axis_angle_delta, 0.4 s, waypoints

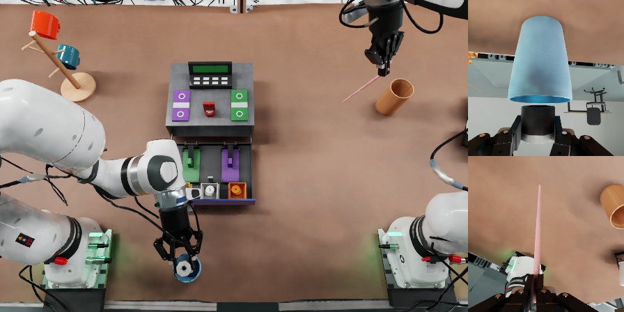R 404 -372 348, -49 -26 -83, 61 -79 -11, 7. L -85 167 135, -89 -17 -43, 18 -98 1, 39. Camera -99 22 1033, 36 1 -93, 0 -100 -1

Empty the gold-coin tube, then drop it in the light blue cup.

right position: 1.5 -6.9 0.7; rotation: -0.13 -0.30 0.94 9.3; gripper: 0.0
left rotation: 0.97 -0.24 0.09 0.1; gripper: 0.0
